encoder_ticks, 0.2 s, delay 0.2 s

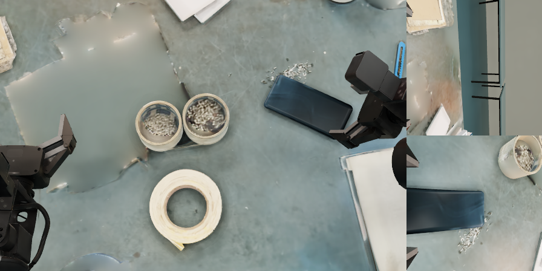R joints -2 -30 0 -114 32 51 82, 418 -300 75, 29 40 -87, 81 -59 0, 91. L joints 17 11 3 -135 10 37 -4, 468 221 189, 96 -15 -23, -16 -99 0, 107. Camera 195 -9 946, 24 -4 -97, -16 -99 0
2025,1707,2047,754,2409,2625,2977,91,2238,2173,2080,514,2161,2464,2004,107

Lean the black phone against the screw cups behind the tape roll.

2016,1695,2037,779,2394,2598,2983,92,2238,2173,2080,514,2161,2464,2004,107
